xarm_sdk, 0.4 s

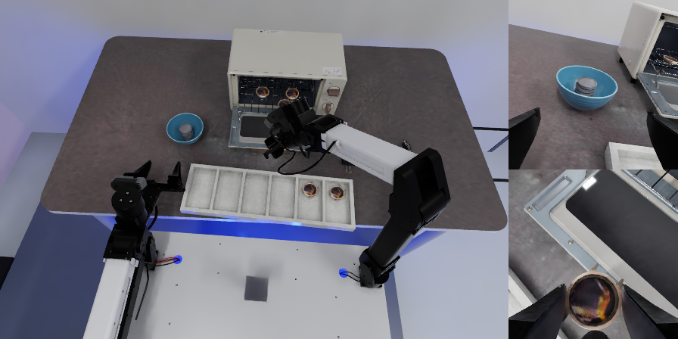R 348 -33 104, 42 40 -82, 69 -73 0, 45. L 235 278 119, 98 -14 -17, -10 -97 21, 88. Camera -175 11 857, 49 2 -87, 6 -100 2
right.set_servo_cartesian([348.4, -32.6, 104.5, -179.8, -35.2, 43.4])
right.set_gripper_position(436)
left.set_servo_cartesian([234.6, 278.0, 118.8, 128.4, -74.2, 44.5])
left.set_gripper_position(850)

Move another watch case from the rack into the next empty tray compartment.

right.set_servo_cartesian([264.0, -54.0, 71.5, -179.9, -34.2, 49.5])
right.set_gripper_position(312)
left.set_servo_cartesian([234.6, 278.0, 118.7, 128.4, -74.2, 44.5])
